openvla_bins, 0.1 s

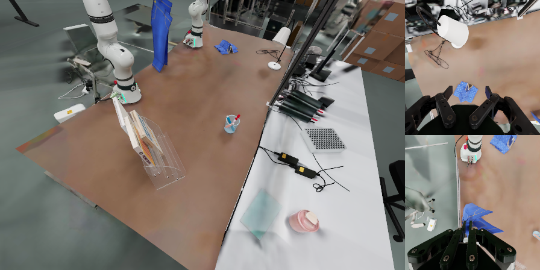R -294 -985 1071, -9 58 81, 89 41 -20, 12. L 494 -1054 1287, -5 55 83, -63 63 -46, 85. Camera 869, 9 -58 -81

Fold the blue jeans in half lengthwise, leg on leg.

128 128 128 128 128 128 1 128 128 128 128 128 128 255
